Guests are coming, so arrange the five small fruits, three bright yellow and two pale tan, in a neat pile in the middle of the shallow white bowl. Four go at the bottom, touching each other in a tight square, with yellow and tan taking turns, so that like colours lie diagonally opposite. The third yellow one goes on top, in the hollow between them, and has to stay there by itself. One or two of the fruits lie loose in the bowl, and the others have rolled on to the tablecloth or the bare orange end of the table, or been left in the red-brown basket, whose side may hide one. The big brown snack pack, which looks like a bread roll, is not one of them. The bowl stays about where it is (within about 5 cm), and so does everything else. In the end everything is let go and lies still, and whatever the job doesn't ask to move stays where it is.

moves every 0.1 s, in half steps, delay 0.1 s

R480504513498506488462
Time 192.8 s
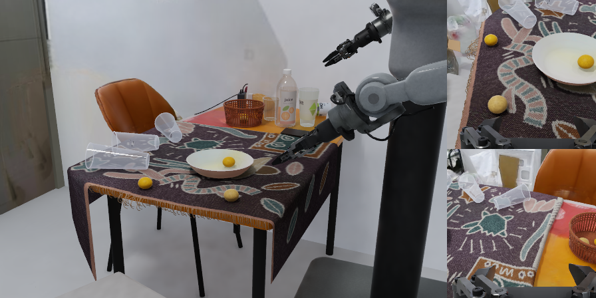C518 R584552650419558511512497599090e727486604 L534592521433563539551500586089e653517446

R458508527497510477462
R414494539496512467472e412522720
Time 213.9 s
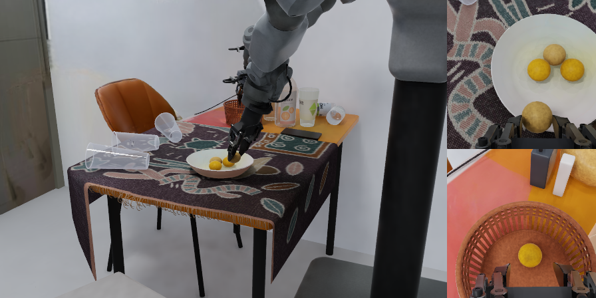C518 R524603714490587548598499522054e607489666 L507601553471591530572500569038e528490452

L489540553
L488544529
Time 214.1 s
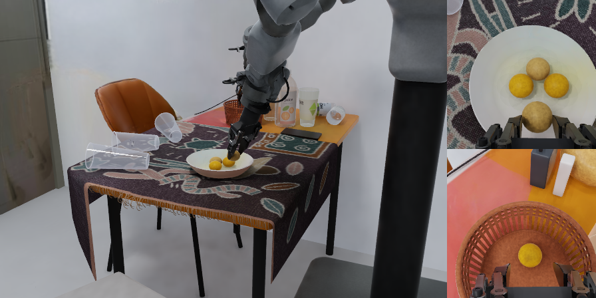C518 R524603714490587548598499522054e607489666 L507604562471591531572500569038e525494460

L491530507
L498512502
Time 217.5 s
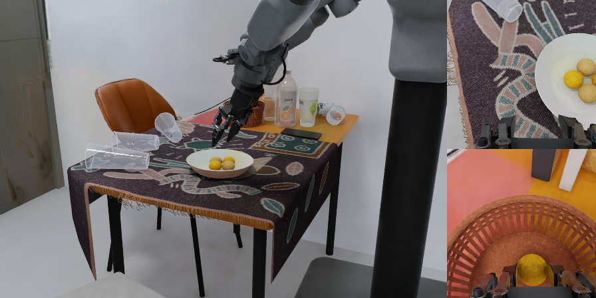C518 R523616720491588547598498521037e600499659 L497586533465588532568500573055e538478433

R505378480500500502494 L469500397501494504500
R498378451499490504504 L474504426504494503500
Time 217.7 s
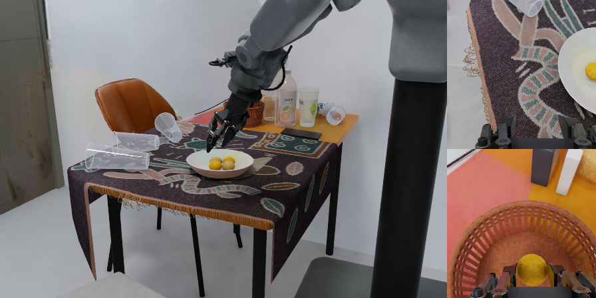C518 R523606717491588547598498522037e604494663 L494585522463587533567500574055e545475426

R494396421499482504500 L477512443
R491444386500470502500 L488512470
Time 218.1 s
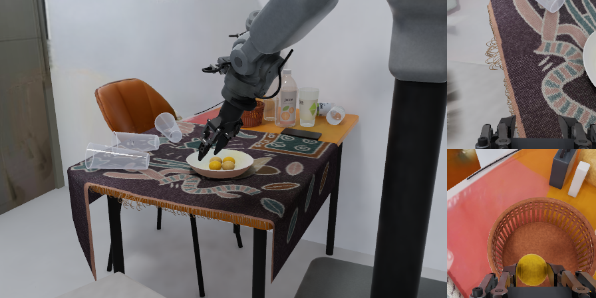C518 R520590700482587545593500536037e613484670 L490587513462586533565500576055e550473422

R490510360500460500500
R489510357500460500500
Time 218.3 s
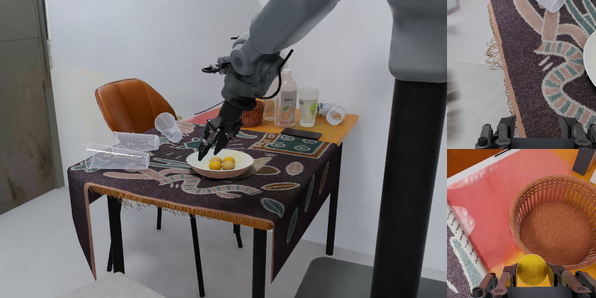C518 R518590686476587543587500549037e614484671 L490587513462586533565500576055e550473422

R489510357500460498500
R487512353498460498500
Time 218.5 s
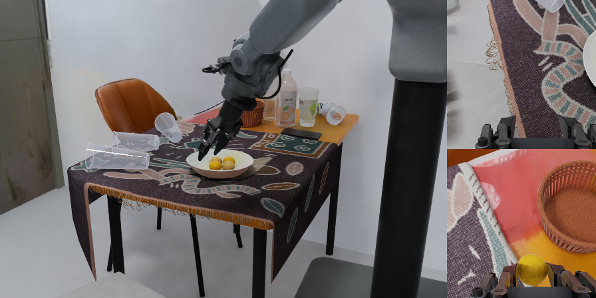C518 R517591672471587539580500560037e613484670 L490587513462586533565500576055e550473422

R486510351498460500500
R485512353500458500500
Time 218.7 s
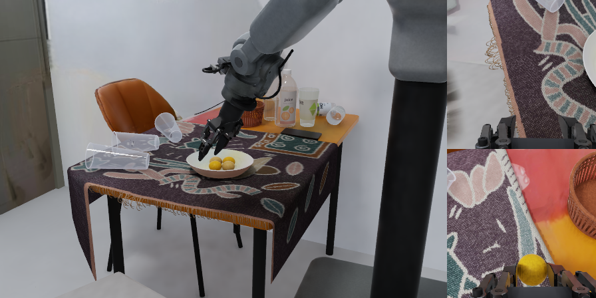C518 R515592658466587535571499571037e611485669 L490587513462586533565500576055e550473422

R486512351500458500500
R486512351498458498500
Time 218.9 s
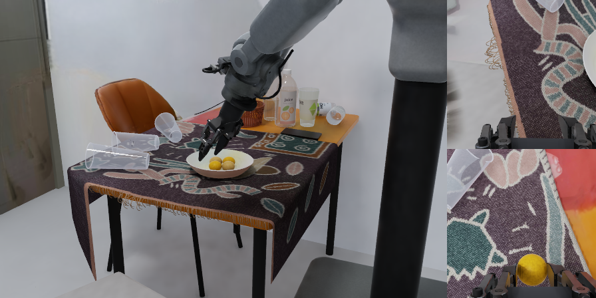C518 R513592644461587530560499580037e608486668 L490587513462586533565500576055e550473422

R486512349498458498500
R484510351500460500500
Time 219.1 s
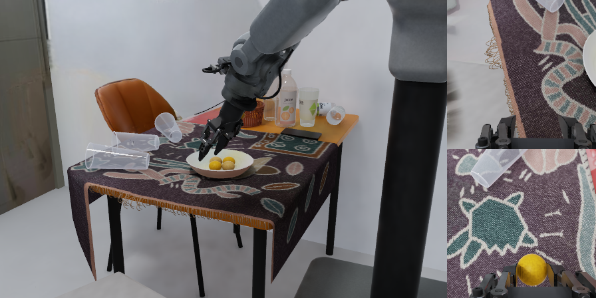C518 R511593630458587524548499588037e603487665 L490587513462586533565500576055e550473422

R486512349500460500500
R486516351500460500500
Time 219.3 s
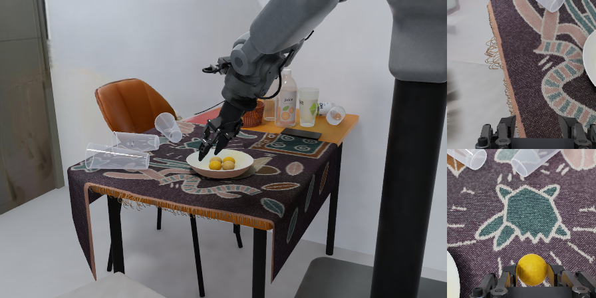C518 R509594615455587518535499594037e598488661 L490587513462586533565500576055e550473422

R485522355498460500500
R487528373498466498500
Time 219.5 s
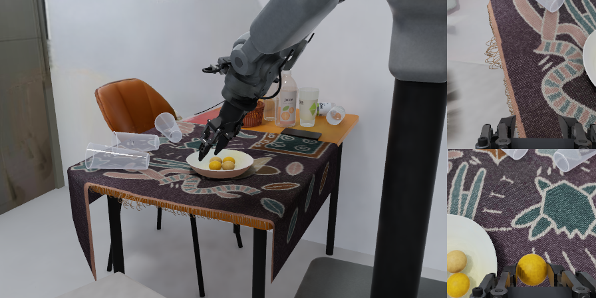C518 R507595601452587511522500598037e592490657 L490587513462586533565500576055e550473422

R490532394500472498500
R490532420502478500500
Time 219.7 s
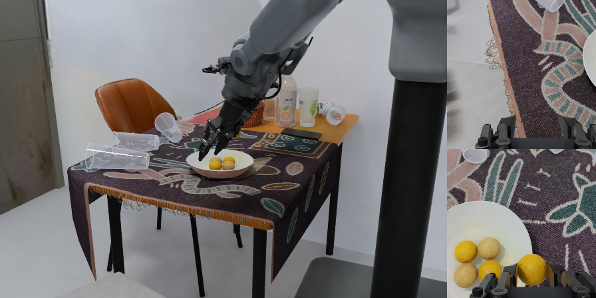C518 R506598589452588505511500599037e587492652 L490587513462586533565500576055e550473422

R494532439500484500500
R498520471500492500500
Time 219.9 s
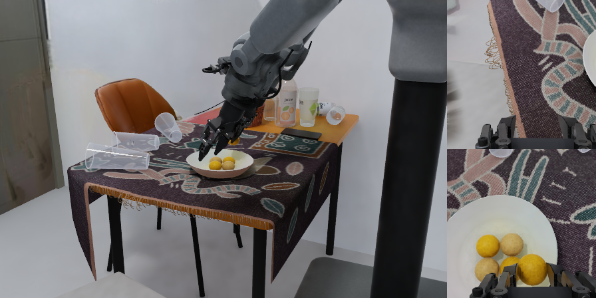C518 R505601581451587502504500600037e584494648 L490587513462586533565500576055e550473422

R501510492
R502504502
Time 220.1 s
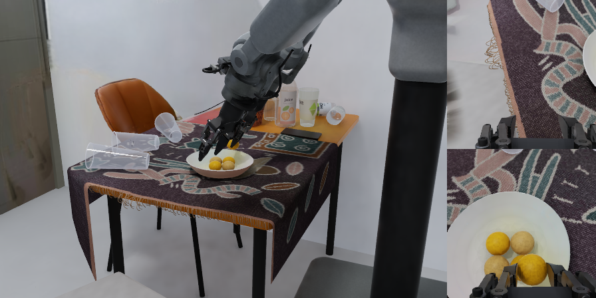C518 R504602579451587501501500600037e583495646 L490587513462586533565500576055e550473422

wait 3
R485508488
R471514476
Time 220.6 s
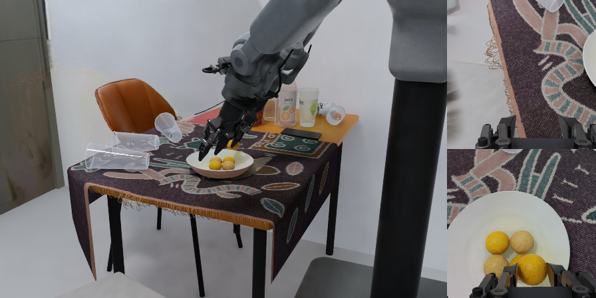C518 R504603579451587501501499600037e582495646 L490587513462586533565500576055e550473422

R464518465
R465518463
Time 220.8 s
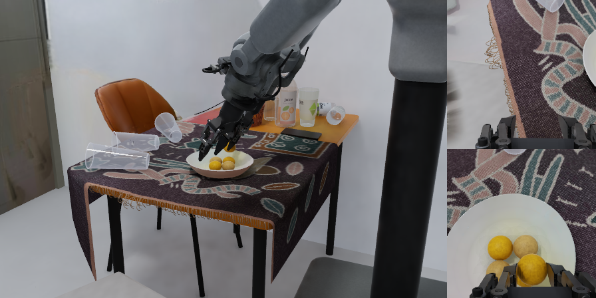C518 R501604577451587501501499600037e580496643 L490587513462586533565500576055e550473422

R474522470
R483524478
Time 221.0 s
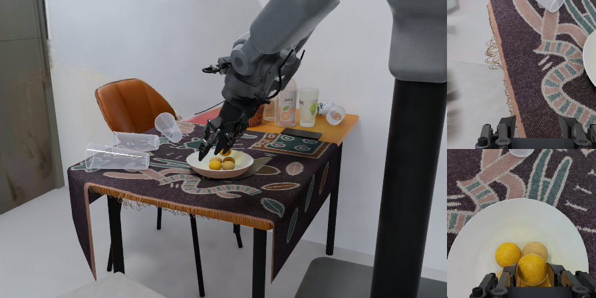C518 R498606574451587501501499600037e578498639 L490587513462586533565500576055e550473422

R491522489e502528482
R495518493e508526489
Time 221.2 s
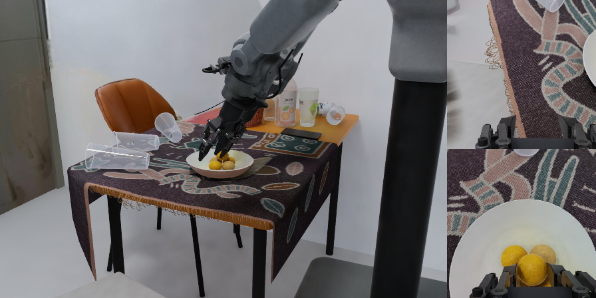C518 R496608572451587501501499600037e578500637 L490587513462586533565500576055e550473422

R499512496
R500506498
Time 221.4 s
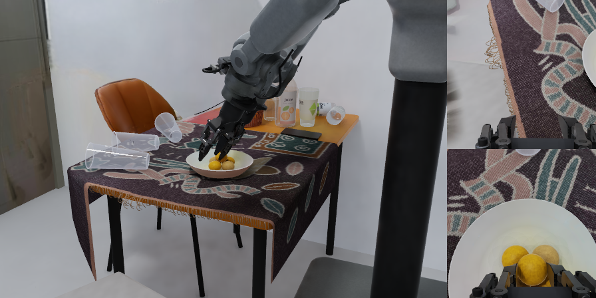C518 R495609572451587501501499600037e578502636 L490587513462586533565500576055e550473422

R504506499500500498514
R504506499500500498509
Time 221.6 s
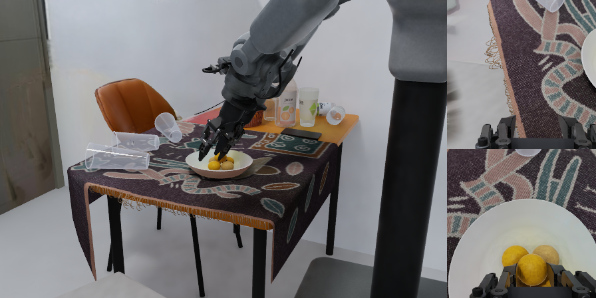C518 R495610571451587501501499600038e578502636 L490587513462586533565500576055e550473422

R504504499500500498506
hold
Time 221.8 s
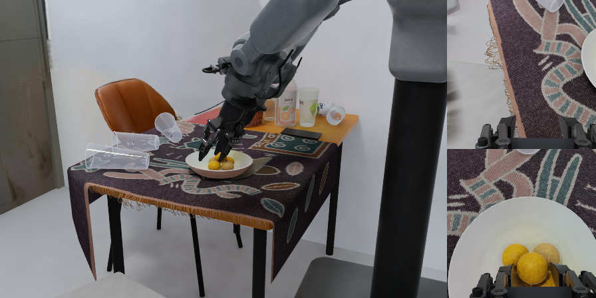C518 R496610571451587501501499600046e578502636 L490587513462586533565500576055e550473422

hold
hold
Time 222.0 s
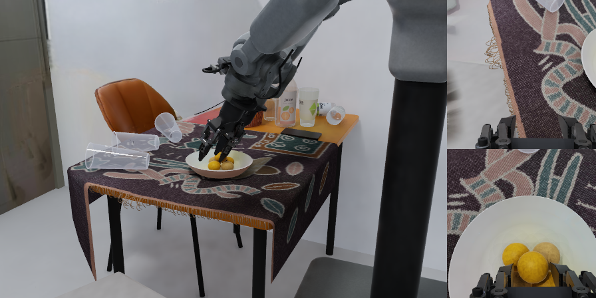C518 R496610571452588501501499600046e578502636 L490587513462586533565500576055e550473422

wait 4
R506480501
R512460500
R533436498
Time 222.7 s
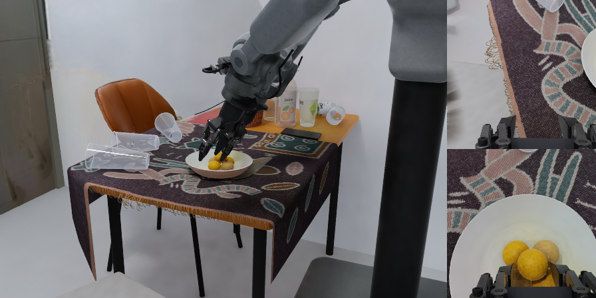C518 R497609571452588502501499600046e578501637 L490587513462586533565500576055e550473422

R550424501
R563428500498500502524
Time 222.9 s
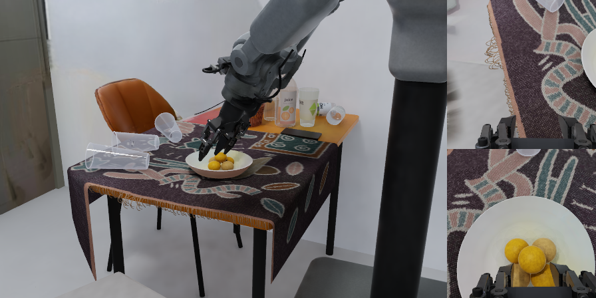C518 R501602571452588502501498600046e579499640 L490587513462586533565500576055e550473422

R563436500498500502524e531488542
R554452501498500500517e526494534
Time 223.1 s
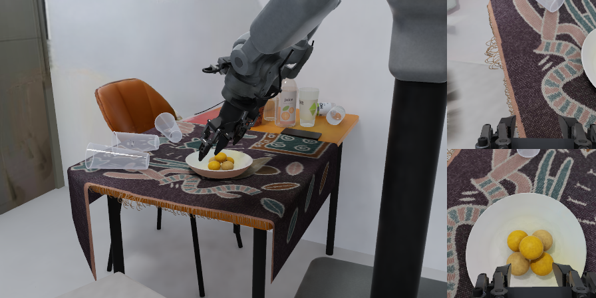C518 R507595571452588502501499600059e581497644 L490587513462586533565500576055e550473422

R545460498
R524478501
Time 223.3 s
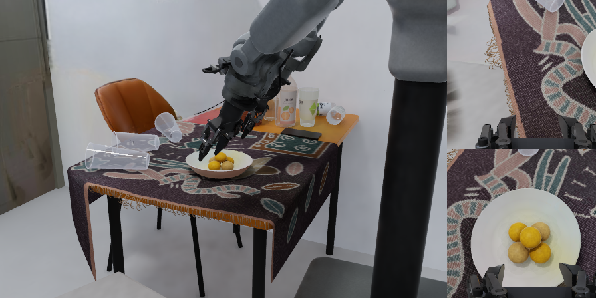C518 R513591570452588501501499600069e584496646 L490587513462586533565500576055e550473422

R506490503
R497496504
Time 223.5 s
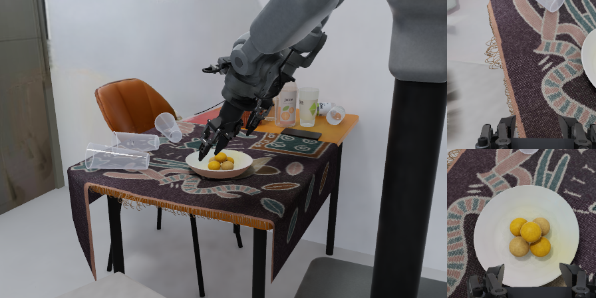C518 R515590570452588501501499600069e584495648 L490587513462586533565500576055e550473422

R497496504
R498496502
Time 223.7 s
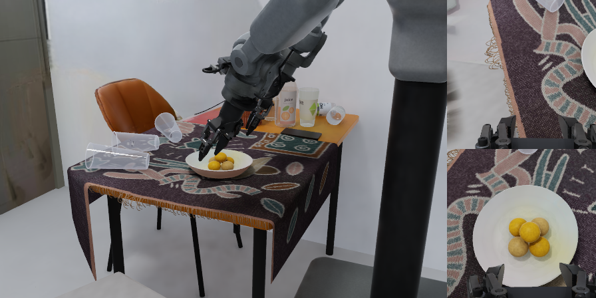C518 R515590570452588501501499600069e584495648 L490587513462586533565500576055e550473422

hold
hold
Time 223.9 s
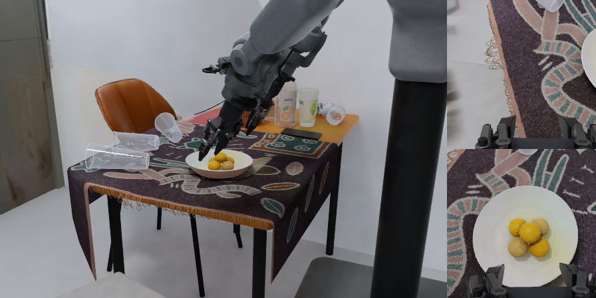C518 R515589570452588501501500600069e584495648 L490587513462586533565500576055e550473422

hold
hold
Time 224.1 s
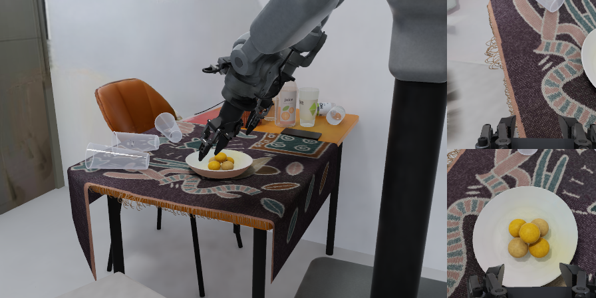C518 R515589571452588501501500600069e585495648 L490587513462586533565500576055e550473422

hold
hold
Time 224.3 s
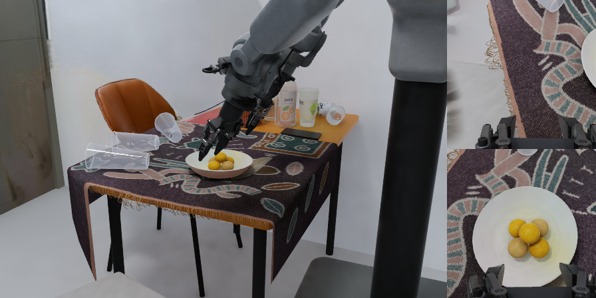C518 R515589571452588501501500600069e585495648 L490587513462586533565500576055e550473422

hold
hold
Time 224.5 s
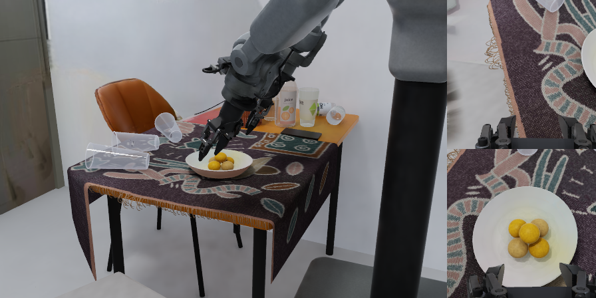C518 R515589571452588501501500600069e585495648 L490587513462586533565500576055e550473422

hold
hold
